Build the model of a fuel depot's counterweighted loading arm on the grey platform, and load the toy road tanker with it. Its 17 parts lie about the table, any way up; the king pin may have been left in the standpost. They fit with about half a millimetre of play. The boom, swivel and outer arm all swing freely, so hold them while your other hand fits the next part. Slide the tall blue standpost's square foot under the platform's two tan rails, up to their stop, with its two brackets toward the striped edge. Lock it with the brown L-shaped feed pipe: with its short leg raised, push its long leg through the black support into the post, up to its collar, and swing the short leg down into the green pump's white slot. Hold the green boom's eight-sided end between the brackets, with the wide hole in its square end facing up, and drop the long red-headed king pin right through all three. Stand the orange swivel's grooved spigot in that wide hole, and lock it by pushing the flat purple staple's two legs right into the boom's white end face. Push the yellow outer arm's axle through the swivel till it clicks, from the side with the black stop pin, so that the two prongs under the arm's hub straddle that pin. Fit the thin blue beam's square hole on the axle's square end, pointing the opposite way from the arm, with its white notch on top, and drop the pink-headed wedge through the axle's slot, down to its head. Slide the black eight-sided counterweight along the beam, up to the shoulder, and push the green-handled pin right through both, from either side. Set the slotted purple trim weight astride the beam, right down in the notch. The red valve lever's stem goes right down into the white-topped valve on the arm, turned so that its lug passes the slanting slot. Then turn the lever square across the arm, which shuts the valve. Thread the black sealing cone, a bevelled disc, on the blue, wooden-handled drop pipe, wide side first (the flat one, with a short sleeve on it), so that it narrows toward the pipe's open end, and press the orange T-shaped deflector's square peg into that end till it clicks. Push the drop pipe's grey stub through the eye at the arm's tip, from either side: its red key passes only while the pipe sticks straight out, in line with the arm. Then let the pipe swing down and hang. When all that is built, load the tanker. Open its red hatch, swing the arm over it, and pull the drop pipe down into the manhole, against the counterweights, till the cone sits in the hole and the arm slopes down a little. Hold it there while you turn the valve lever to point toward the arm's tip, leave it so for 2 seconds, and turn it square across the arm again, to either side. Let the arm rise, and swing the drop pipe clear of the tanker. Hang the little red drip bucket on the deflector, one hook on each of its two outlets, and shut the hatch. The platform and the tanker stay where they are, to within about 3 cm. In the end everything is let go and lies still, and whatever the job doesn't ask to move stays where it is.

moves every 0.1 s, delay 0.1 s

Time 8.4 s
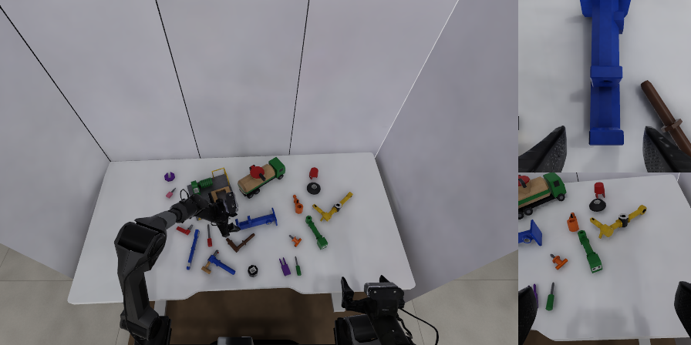C556 R567707303493551586600505505100 L476753367556582511523498403055

hold
hold
L505508501501500500487
L511515503501500500487
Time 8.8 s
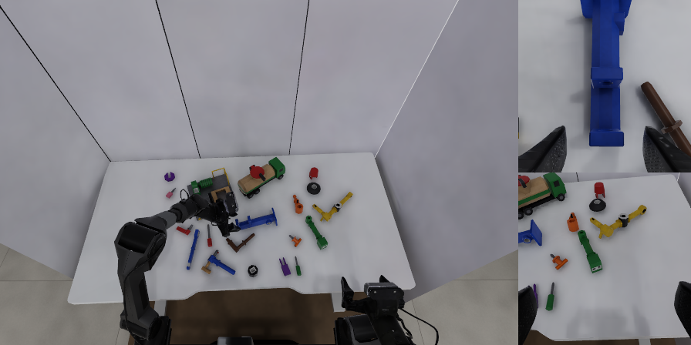C556 R567707303493551586600505505100 L476753367557582511523498403052

L510514502501500500494
L509513502
L508511503
L509512503
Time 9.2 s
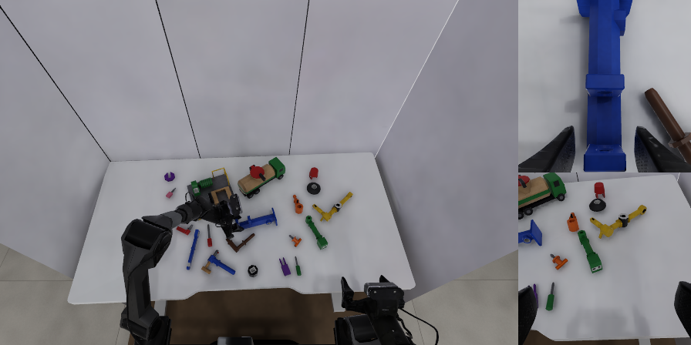C556 R567707303493551586600505505100 L480758367557582512523498403043

L506508502
L505507502
L504506502
L505506502
